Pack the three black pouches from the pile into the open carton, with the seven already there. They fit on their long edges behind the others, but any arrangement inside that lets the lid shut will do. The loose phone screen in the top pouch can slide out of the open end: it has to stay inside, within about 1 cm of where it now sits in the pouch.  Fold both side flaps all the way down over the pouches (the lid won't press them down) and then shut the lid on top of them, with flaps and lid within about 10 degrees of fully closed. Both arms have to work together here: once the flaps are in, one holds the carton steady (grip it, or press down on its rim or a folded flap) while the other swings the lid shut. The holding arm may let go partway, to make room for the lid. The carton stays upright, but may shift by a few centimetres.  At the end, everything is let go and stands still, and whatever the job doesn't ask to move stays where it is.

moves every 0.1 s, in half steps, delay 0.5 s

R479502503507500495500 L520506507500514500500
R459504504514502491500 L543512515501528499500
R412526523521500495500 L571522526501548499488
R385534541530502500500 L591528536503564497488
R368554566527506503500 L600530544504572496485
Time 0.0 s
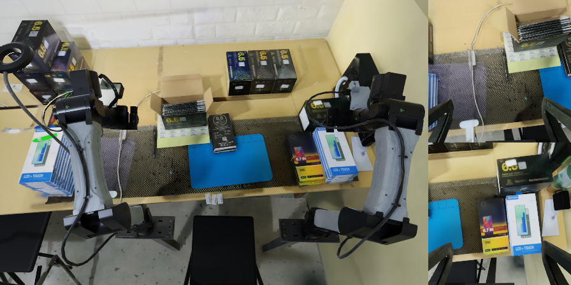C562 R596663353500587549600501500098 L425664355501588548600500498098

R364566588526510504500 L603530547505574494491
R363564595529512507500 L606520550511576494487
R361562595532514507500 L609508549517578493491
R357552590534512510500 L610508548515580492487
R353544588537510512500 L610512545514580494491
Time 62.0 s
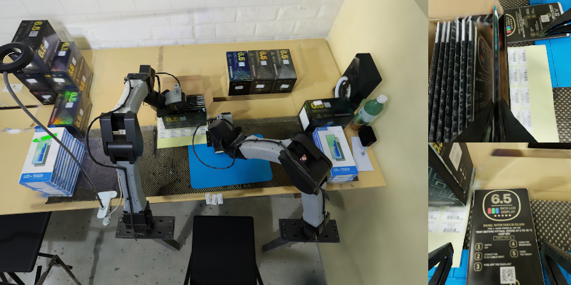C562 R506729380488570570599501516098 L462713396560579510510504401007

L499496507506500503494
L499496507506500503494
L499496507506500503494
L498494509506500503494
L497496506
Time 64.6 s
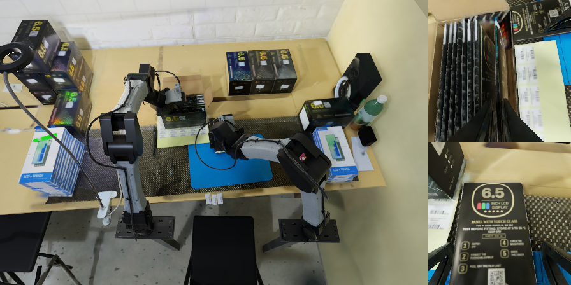C562 R509731381489570570599498517098 L462713399559580514509511401013

R491492495 L501496487493498499500
R490492496 L501496487493498499500
R490490496 L501496487493498499500
R491492498 L501496487493498499500
R491492498 L501496487493498499500
R491492498 L501496487493498499500
R491492498 L501496487494498500500
R491492498 L501496490
R491492498 L501496490
R491492498 L498496490
R493492496 L498496490
R494492497 L498496490
R494492497 L501496490
R496492499 L501496490
R496492499 L500496492
R496492499 L498496490
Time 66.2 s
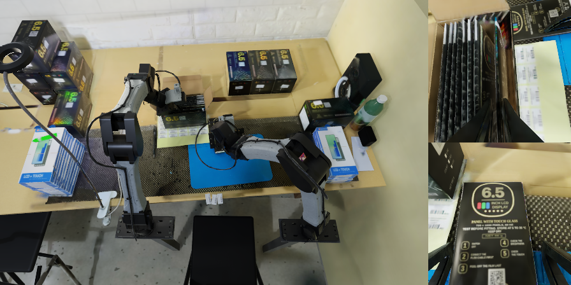C562 R509731381489570570599499517098 L462713399559580514509511401013

R496492499 L498496490
R496492499 L500496492
R496492499 L500496492
R494490497 L500496492
R493490496 L500496492
R493490496 L500496492
R494490497 L500496492
R496490499 L498496493
R497490500 L500496494
R499490501 L500496494
R499490501 L501494496
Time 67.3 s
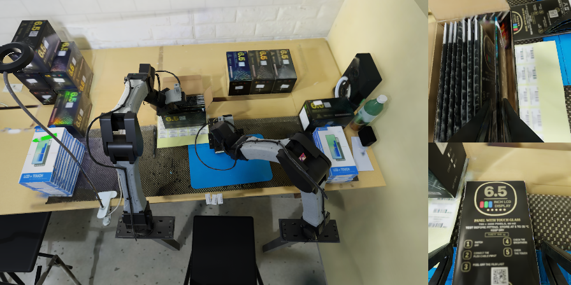C562 R508731380487571570598500517098 L462713399559580514510510401013

R499490501 L500494497
R499490501 L501494496
R499490501 L500494497
R500490503 L500494497
R500490503 L500494497
R499490501 L500494497
R499490501 L500494497
R500490503 L500494497
R500490503 L500494497
R500490503 L500494497
R500490503 L500496497
R501496501 L501496499
R503504500499500499500
R504512498497500497500
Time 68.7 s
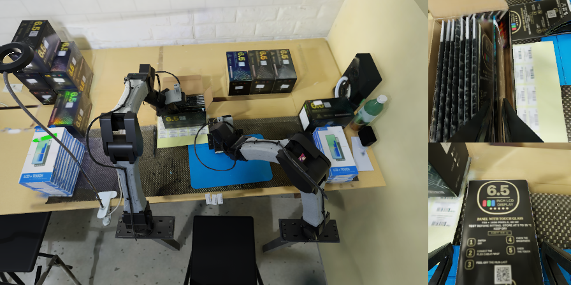C562 R507731380487571570598501517098 L462713398558580513510509401013

R506518497497500494500
R506524497495500493500
R507528495495500493500
R507528495495500493500
R507528495495500493500
R507528495495500493500
R507528495495500493500
R507528495495500493500
R506526497495500493500
R506518497
R504508498
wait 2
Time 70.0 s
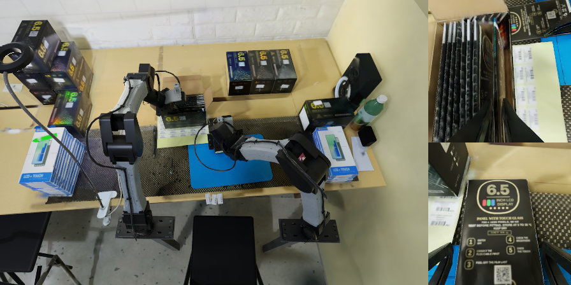C562 R507733380488571569598500517098 L462712398558580513510509401013

hold
R503504500
R503504500
R503504500
R503504500
R503504500
R503504500
R503504500
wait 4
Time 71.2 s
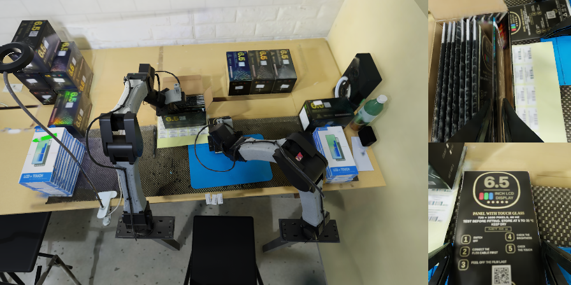C562 R508735379489572568598499517098 L462712398558580513510509401013

R501500499499500499480
R501500499499500499480
R503500500499500499486
R501500499499500499486
R501500499499500499486
L505476494496498499500
L512452489491498498500
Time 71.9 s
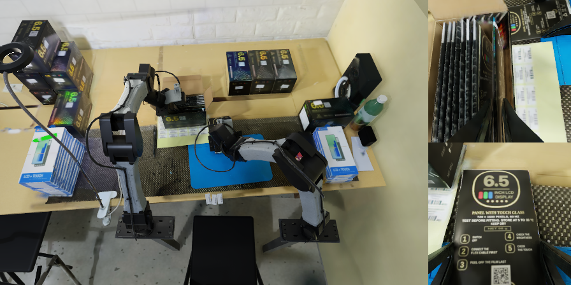C562 R508735379489572568598499517093 L462712398558580513510509401013

R510466501513500498490 L505428491494496503500
R519432503527502497490 L497410497498498509500
R526412492538502499490 L501380487499492510506
R527394482547500502490 L506356473502486510506
R521384471549492482490 L519360452495474509517
R512378465549486463490 L528368436488464508514
R501374466548484449490 L530412428481468510513
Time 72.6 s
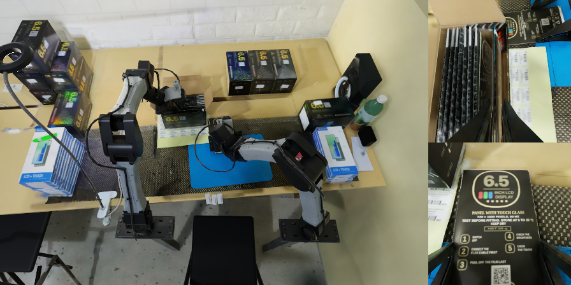C562 R509735379490571569598497517093 L462705397558581512512506401013

R500378465547484442490 L530454425476472508506
R492392476550474451490 L532488435485480505507
R484402485550462459490 L534504447497486503500
R474408493551452468490 L532504461506492503505
R457400499554446473490 L532496480514494499500
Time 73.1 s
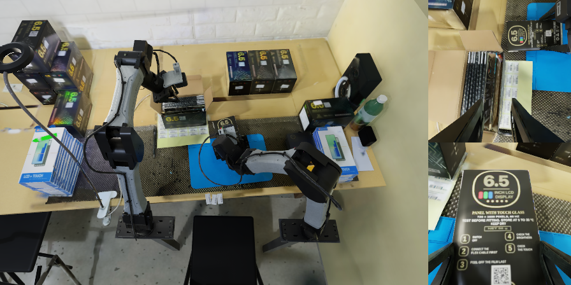C562 R513725369496559581593473524093 L466678390552583519524507403035

R445400507554444473490 L524492500517496499500
R440406510552440475490 L519498506514496499500
R433410512551438473490 L518494516514498496500
R433420512551436473490 L519494517511500494500
R431422516557434481490 L515500525511502494500
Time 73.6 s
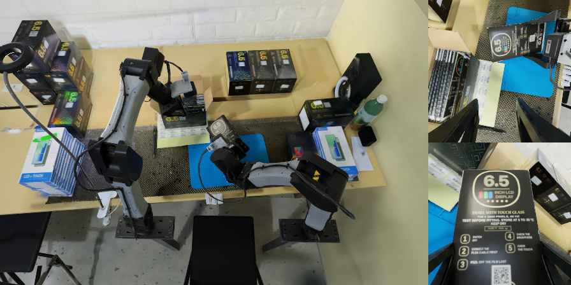C562 R511719364490543590568437537093 L473677373549586513530497405043

R433426521560432490490 L513508530508504494500
R426412525568430499490 L511510529507504495500
R416386527574426507490 L513508530507506495500
R415376526577422510490 L513510530505506494500
R412368523580420513490 L512512532505506494500
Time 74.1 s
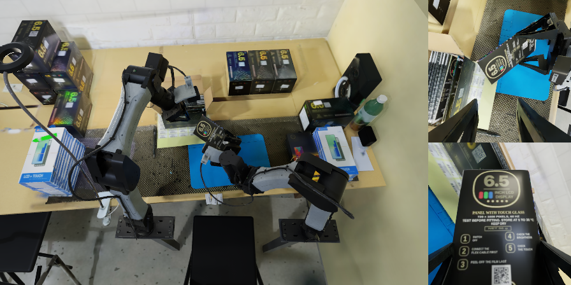C562 R501712365465528589535415540093 L475678370549586514532497405044

R423372514574428513490 L513512530505506494500
R435388501567434512490 L516512530505506494500
R450404487556446510490 L513512530505506494500
R461414486547456510490 L513512530507506495500
R474424487537468512490 L513512530507506495500
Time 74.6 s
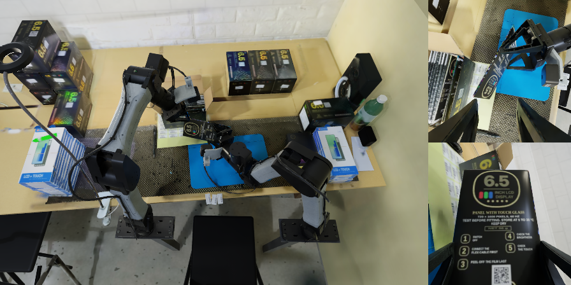C562 R491710374434511574512404525093 L475678370549586514531497405044

R482430490533476514490 L513512530505506494500
R489442485522482514490 L513512530505506494500
R492452482516484515490 L513512530505506494500
R495452482514488515490 L513512530505506494500
R496454483511490515490 L513512530505504494500
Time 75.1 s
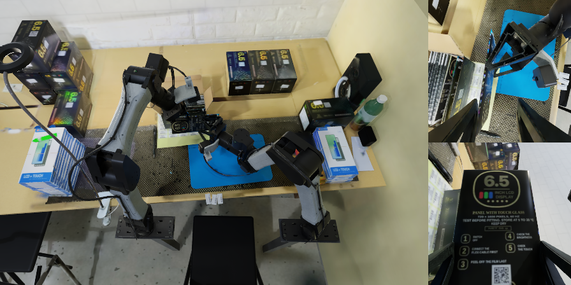C562 R483704376416498554507401507093 L475678370549586514531497405044

R499468489506492511490 L511510526506504497500
R501480493500496508490 L507504519
R500478494502496510490 L505500512
R501478493502496510490 L505500512
R503478497502496510490 L505500512
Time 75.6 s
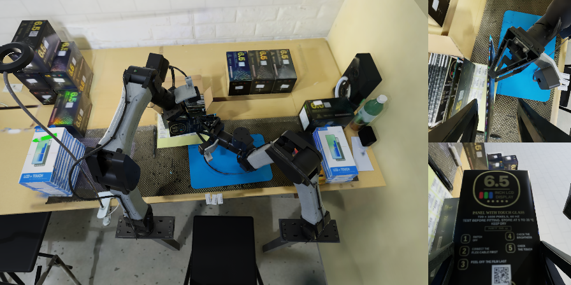C562 R481704375413497550506400506093 L476679371550585513530497405044

R503478497502496510490 L505500512
R501478496502496510490 L505500512
R503476494502496510490 L505500512
R503476494502496510490 L505500510
R504476496502496510490 L503496508
R503476494502496510490 L502494504
R501476496502496510490 L503494503
R503476494502496510490 L503494503
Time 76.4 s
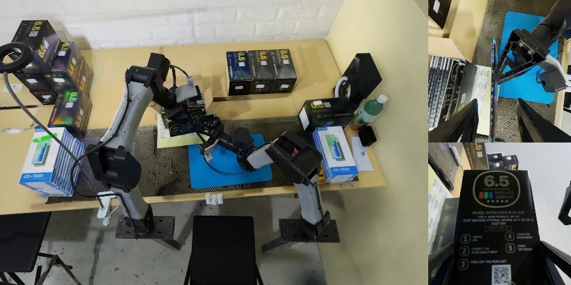C562 R481704375413498550506400506093 L476680373551585514529498404044

R504476496502496510490 L501494501
R503476497502496510490 L501494501
R501476496502496510490 L501494501
R503476494502496510490 L501494501
R503476494502496510490 L501494501
R503476494502496510490 L501494501
R503476494502496510490 L501494501
R503476497502496510490 L499490499506500497500
R501476496503496508490 L495484493508500494500
R501476493505496507490 L491502495505502491500
R500476492505496507490 L487522494502502491500
R501476493505496507490 L485534492501502493493
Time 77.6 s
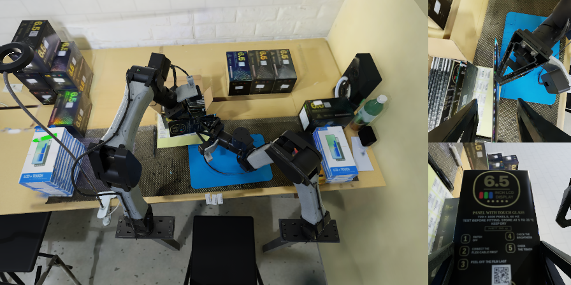C562 R481704375413498550506400506093 L476681373551585514529499404044

R501476493505496507490 L488534492503502494493
R501476493505496507490 L494520492504502496492
R501476493505496507490 L494510492507500495495
R501476493505496507490 L495510493504500498500
R500476494507496507490 L494520492500500500500
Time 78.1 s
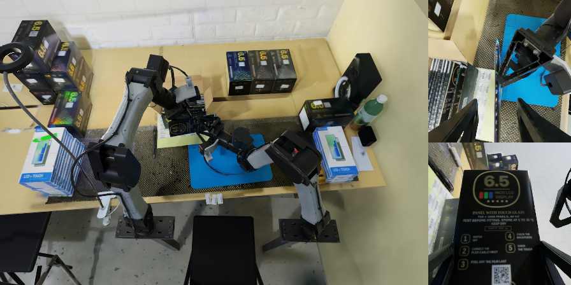C562 R481704375413498550507401507093 L476685374554583513528497404041

R500478494506496505490 L494516495
R500480497506498505490 L493518493497498500500
R500484497 L494516492
R501484499 L492516490
R501486499 L492514490494498500500
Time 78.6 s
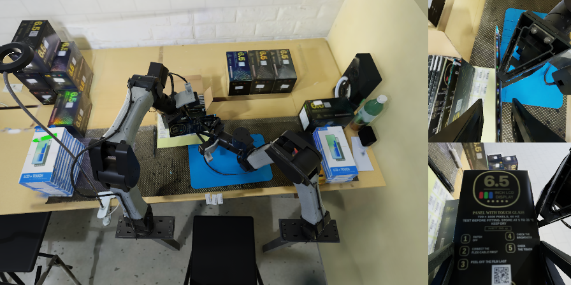C562 R481704374413497549508401508093 L475690375555582512527496404033

R500488500 L492510490
R500488500 L492510490
R500488500 L492510490
R500488500 L494510489
R500488500 L494510489
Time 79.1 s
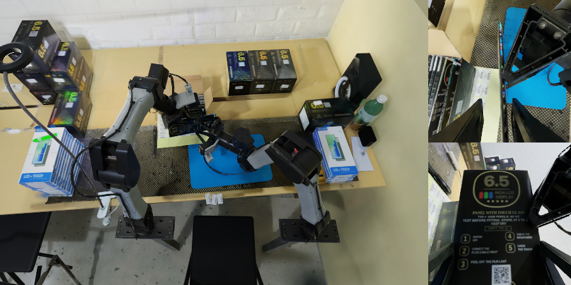C562 R481703374412495548509401507093 L476692375555582513527497404033

R500490500 L492510490
R500490500 L492510490
R500492500 L494510489
R500494500 L494510489
R500494500 L492510490
R500494500 L492510490
R500494500 L494510489
R500494500 L494510489
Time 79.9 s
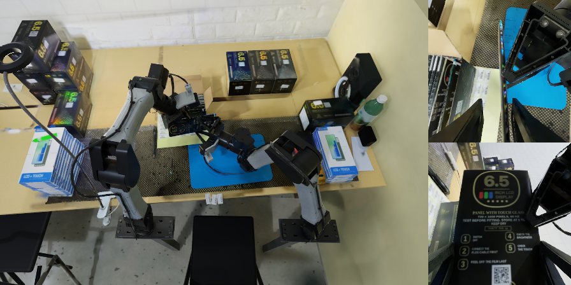C562 R481702374412494548510401506093 L476692375555582513527497404033

R500494500 L492510490
R500494500 L492510490
R500494500 L494510489
R500494500 L494510489
R500496500 L494510489
R500494500 L494510489494498500467
R500494500 L492510490494498500467
R500496497 L490508496497498503488
R500494497 L487510499500498506494
R498494496 L486510501500498506494
R498494496 L486508501500498506494
R498494496501498501514 L486508501
R498494496501498501507 L487510499
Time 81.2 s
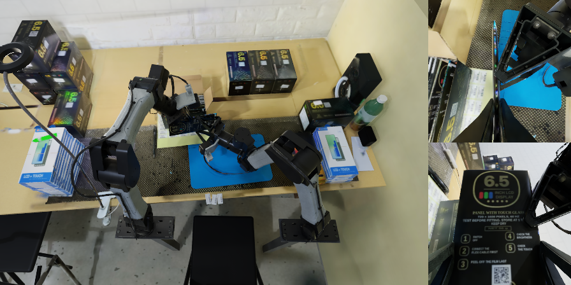C562 R481702374413494549510401506093 L476692374557581510526494404007

R498494496501498501505 L487508499
L490510499
L490508499
L490508499
R511478488503500503500 L490508499
R521456476507500507500 L490508499
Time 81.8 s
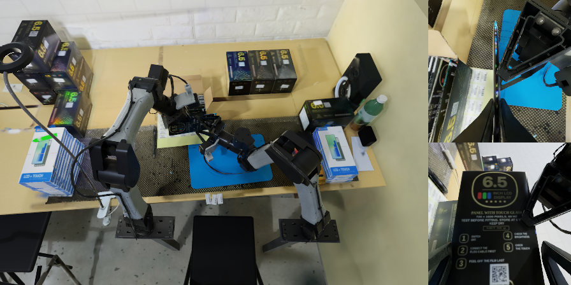C562 R481702374413494548510401505098 L476692374557581511526494404007

R539470478499510501500 L490508499
R549484488490520499500 L490508499
R550502499478530494500 L483484501505504512494
R547516507470538492500 L476456503510508519494
R543526512464542489500 L474422517518518525494
R543532512461544486500 L474402525524528527494
R546540515457544485500 L468420547524524533494
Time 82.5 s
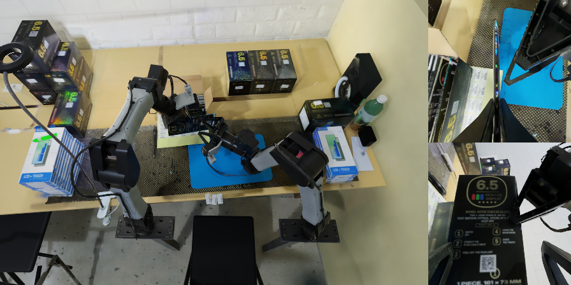C562 R486697370413492549512401505098 L475693374556582511527494404008

R548548516454546483500 L459444557522516541494
R541536518460542485500 L465482566516508530494
R532526518465536488500 L473504569512504516494
R526526518472530489500 L481530542499504504494
R519522517478524491500 L487542526491504495494
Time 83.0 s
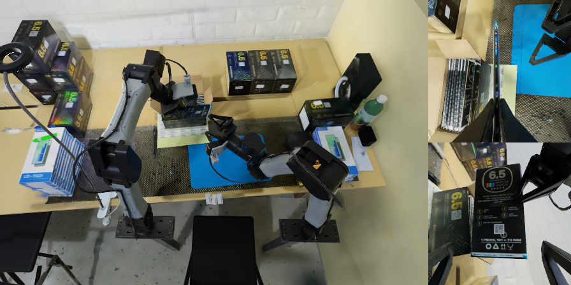C562 R493692369424499565515402515098 L472677382547585522517516403008

R516524512482518490500 L495532512491504492494
R514526505485514489500 L503522506492506490494
R504526501490508491500 L511516502495506490494
R496530499493502493500 L513514501495506490494
R493530499493500493500 L513512501495504493494
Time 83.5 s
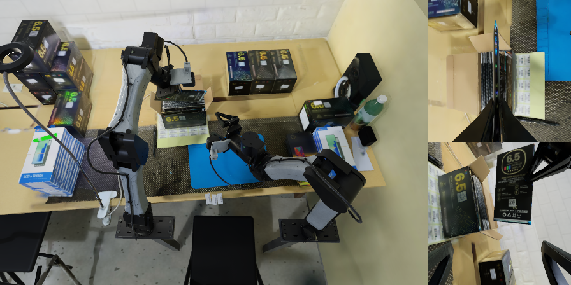C562 R498694370436513576516406529098 L466678395538588527512525404008

R493534499494500492500 L513506504497504492494
R497544500491504489500 L513504504498502493494
R501552501489506485500 L513504504498502493494
R501552501489506485500 L513504504498502493494
R503552503489504485500 L513504504498502493494
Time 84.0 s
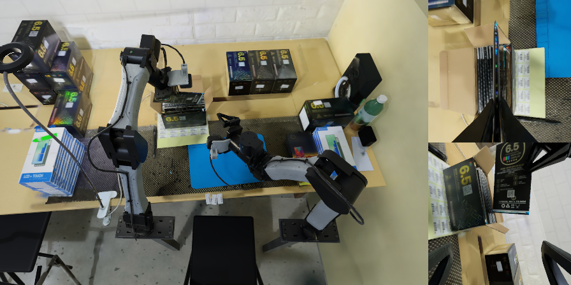C562 R499696370438517577515407533098 L465681395539589525510522403008

R503552503489504485500 L513504504498502493494
R503552503489504485500 L513504504498502493494
R503552503489504485500 L513504504498502493494
R503552503489504485500 L511504502498502493494
R503546503491504486500 L509504502
R503536503492504490500 L504502501
R503532503492504490500
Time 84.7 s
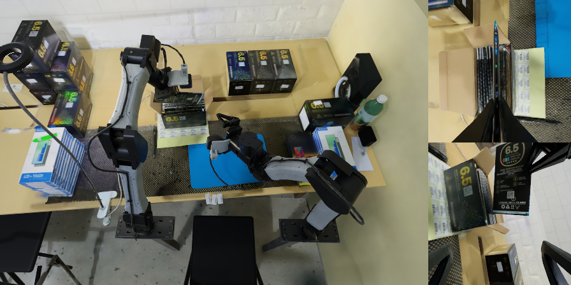C562 R499696370438517577515407533098 L465681395540588524510522403008

R501532501492504490500
R503532503492504490500
R501530501494504492500
R502528504494504492500
R502528504494504492500
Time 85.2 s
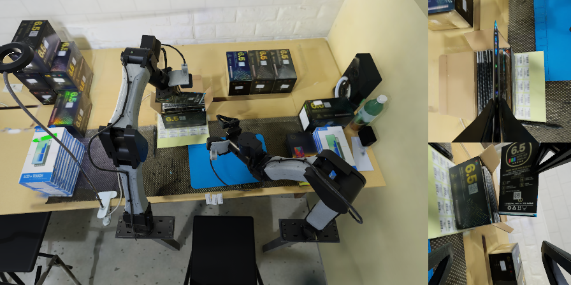C562 R499698370439520576513407535098 L466681395542587524510522403008

R502528504494504492500
R502528504494504492500
R502528504494504492500
R500524503495504493500
R500512503
hold
R499494501
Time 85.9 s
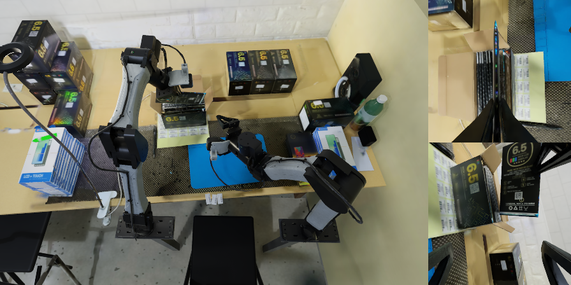C562 R499700370439521576512407536098 L466681395543587523510521403008

R497494500
R497494500
R497494500
R497494500
R496494502
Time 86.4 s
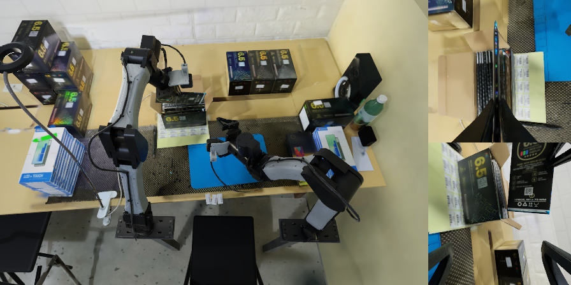C562 R500703370441526577509408538098 L466681395543587523510521403008

R497494500
R497494503
R497494503
R504472514493504510495 L501506501497500500494
R510450528487510518495 L501514501496500502494
R515448537472514528486 L502526504493500502494
R519450541461516537489 L500532503490500502494
R523472543450520541484 L502534504490500502494
R519496536441516541489 L502532504490500502494
R514506532437514540484 L501526501493500502494
R514514529434514540489 L500518500494500500494
R511516529434514540484 L506492497503500497494
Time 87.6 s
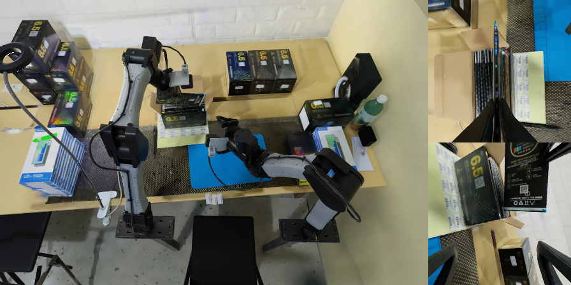C562 R500701374444530577520414547083 L466685396542588521510518402008

R508520526433514542489 L510470495508502494494
R507522525433514542484 L517474496511504488494
R507518525433514542489 L524474500512506484494
R504514525434514543484 L517496493500506482494
R503512524434514543489 L507506490490504481494
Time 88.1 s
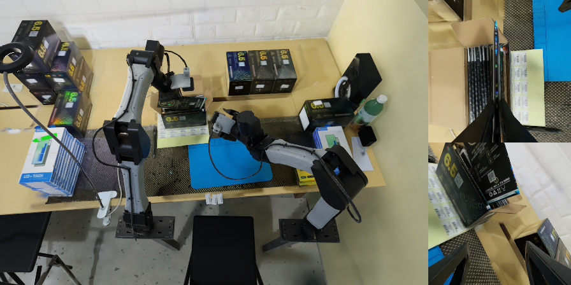C562 R504699383446541573547442567057 L466690397542589517510514401008

R497520554452504529479 L500504492490504481494
R492526587470496516484 L497508494489506479494
R487530596485494508485 L497518503493506481494
R487532583489492503492 L499522510499506480494
R486522555492490503495 L500526506499506480494
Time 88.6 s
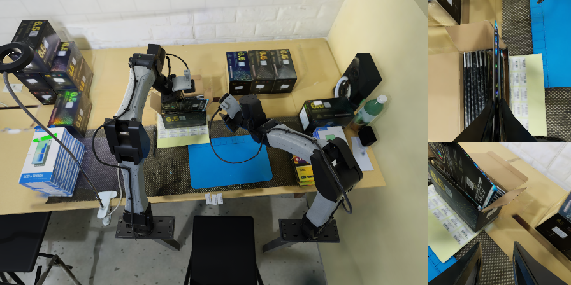C562 R506701391443553563566483573031 L468693397549586514510511401008

R487510542496490504500 L500534500495506482494
R490504523496492504496 L500548492485504484494
R489502512496494504500 L499556483477504484494
R492506503496494504500 L501544490479502487494
R492508500497494506500 L503528497487502488494
